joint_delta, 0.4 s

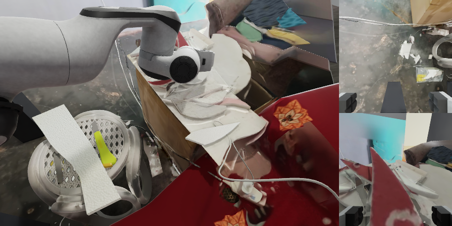R joints 3 83 27 -36 54 148 -57, 861 -84 111, 50 76 -41, 84 -54 3, 78. L joints 0 -37 0 -159 -1 120 44, 329 334 311, -2 -1 -100, 1 -100 1, 78. Camera 536 -604 492, 27 57 -78, 90 -43 0

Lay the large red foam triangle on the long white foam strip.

R496526517521508499473499
